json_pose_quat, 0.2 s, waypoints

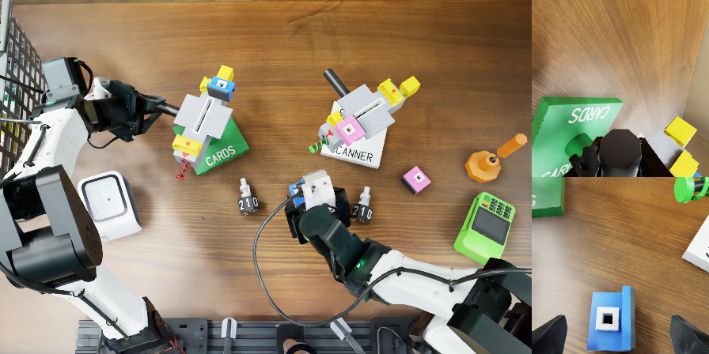R 264 -40 52, 76 26 -60, 34 -94 2, 68. L 440 258 97, 49 -57 -66, 66 -26 71, 20. Camera 30 32 906, 30 1 -95, 0 -100 -1
{"right": {"position": [0.264, -0.040, 0.052], "rotation": [0.067, -0.879, -0.161, -0.444], "gripper": 0.068}, "left": {"position": [0.440, 0.258, 0.097], "rotation": [0.402, 0.790, 0.456, 0.077], "gripper": 0.020}}

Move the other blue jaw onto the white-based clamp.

{"right": {"position": [0.279, -0.021, 0.115], "rotation": [0.115, -0.856, -0.223, -0.452], "gripper": 0.074}, "left": {"gripper": 0.013}}
